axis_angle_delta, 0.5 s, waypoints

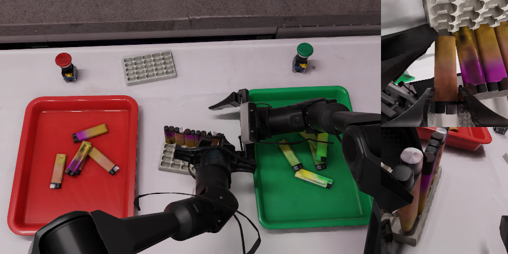R 386 -80 33, 12 88 -46, 97 0 24, 100. L 341 -71 83, 81 -10 -58, 23 96 14, 21. Camera -2 0 871, 43 -2 -90, -6 -100 0

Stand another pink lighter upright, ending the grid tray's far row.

right position: -0.1 -0.3 -0.5; rotation: -0.97 0.26 -0.01 1.4; gripper: 10.0
left position: 0.0 -0.3 -0.6; rotation: 0.45 -0.89 0.08 0.1; gripper: 1.1
